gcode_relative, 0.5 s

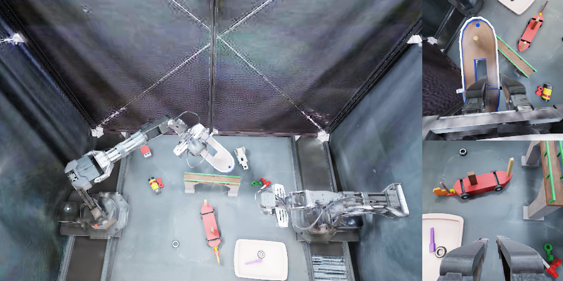R 0 -203 203, 0 57 -82, 100 0 0, 9. L 223 35 238, -21 -55 -81, -70 66 -27, 28. Camera -222 6 1251, 44 0 -90, 2 -100 1

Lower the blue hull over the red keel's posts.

T2 G91 G1 X-60.6 Y-20.2 Z10.9 A-0.7 B-1.0 C-8.1 S0.0
